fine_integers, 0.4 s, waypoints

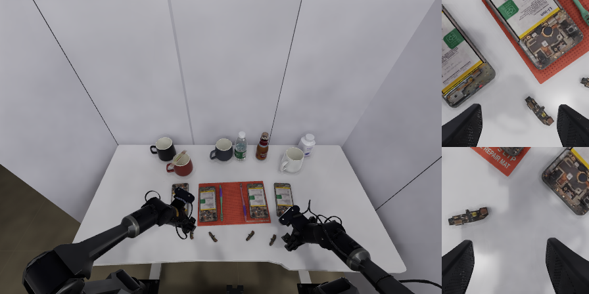R 187 -227 69, 32 19 -93, 65 -75 8, 59. L 225 163 80, 28 -17 -95, -52 -85 0, 63. Camera -87 7 853, 66 3 -75, 2 -100 -2
18701,-22681,6911,-28282,-10804,-5731,5949,22500,16348,7954,28956,-8202,4827,6349

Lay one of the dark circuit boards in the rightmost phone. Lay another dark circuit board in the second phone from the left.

17992,-17402,4365,-26375,-14080,-3123,5889,19582,7745,4710,28074,-12137,2527,5873
